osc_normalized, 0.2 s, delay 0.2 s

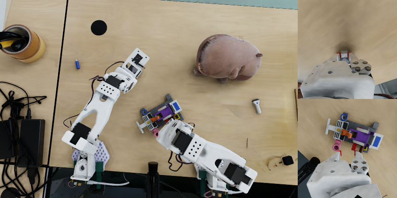R 90 -34 92, 8 12 -99, 76 -65 -2, 28. L 251 93 27, 35 -13 -93, 57 82 9, 13. Camera 101 17 669, 12 1 -99, 7 -100 0

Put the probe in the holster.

[0.210, -0.239, -0.022, -0.087, -0.006, -0.150, 0.49, -0.095, -0.078, 0.106, 0.161, -0.242, -0.581, 1.00]
